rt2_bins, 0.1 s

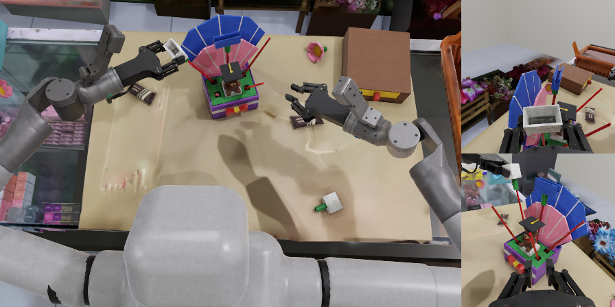R 412 -171 221, 52 82 -22, 85 -50 16, 19. L 491 98 255, 55 -83 -14, -81 -56 14, 45. Camera 2 -45 1040, 31 1 -95, 2 -100 -1

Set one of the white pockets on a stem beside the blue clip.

0 128 128 128 128 128 128 186 128 128 127 128 128 128 141
